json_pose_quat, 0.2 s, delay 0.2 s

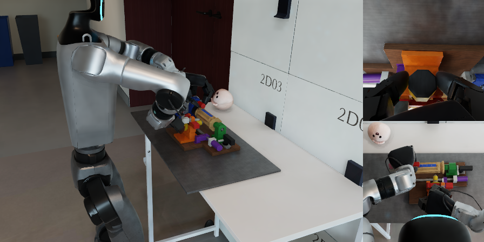R 264 -3 61, 60 4 -80, -8 100 -1, 33, tips -16 64 128, -16 105 125, -50 44 59. L 376 75 97, 16 -25 -95, 99 8 14, 16, tips 7 72 122, 9 95 127, 46 41 54. Camera -90 -920 514, 34 85 -40, 93 -37 1
{"right": {"position": [0.264, -0.003, 0.061], "rotation": [0.317, -0.037, 0.948, 0.010], "gripper": 0.033, "thumb": [-0.016, 0.064, 0.128], "index": [-0.016, 0.105, 0.125], "middle": [-0.050, 0.044, 0.059]}, "left": {"position": [0.376, 0.075, 0.097], "rotation": [0.146, 0.677, 0.721, -0.038], "gripper": 0.016, "thumb": [0.007, 0.072, 0.122], "index": [0.009, 0.095, 0.127], "middle": [0.046, 0.041, 0.054]}}

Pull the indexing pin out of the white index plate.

{"right": {"rotation": [0.317, -0.037, 0.947, 0.010], "gripper": 0.000, "middle": [-0.050, 0.044, 0.058]}, "left": {"position": [0.375, 0.069, 0.097], "rotation": [0.142, 0.689, 0.709, -0.039], "gripper": 0.000}}
